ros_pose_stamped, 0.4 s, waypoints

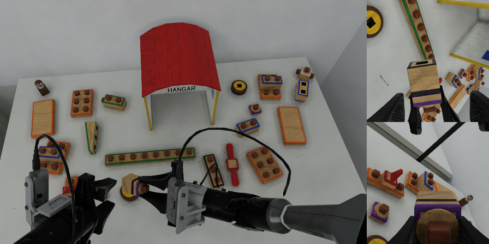R 235 95 160, 38 91 -19, 70 -14 70, 31. L 209 164 214, 62 -43 -66, 63 -22 74, 50. Camera 31 36 772, 50 -6 -86, -11 -99 0
right_pose: {position: {x: 0.2352, y: 0.0946, z: 0.1598}, orientation: {x: -0.425, y: -0.643, z: -0.626, w: 0.119}}
right_gripper: {position: 0.0307}
left_pose: {position: {x: 0.2093, y: 0.1640, z: 0.2135}, orientation: {x: 0.766, y: 0.491, z: 0.159, w: 0.383}}
left_gripper: {position: 0.0499}

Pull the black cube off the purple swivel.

right_pose: {position: {x: 0.2232, y: 0.0960, z: 0.1838}, orientation: {x: -0.389, y: -0.620, z: -0.667, w: 0.137}}
right_gripper: {position: 0.0000}
left_pose: {position: {x: 0.2084, y: 0.1561, z: 0.2195}, orientation: {x: 0.761, y: 0.504, z: 0.136, w: 0.386}}
left_gripper: {position: 0.0491}
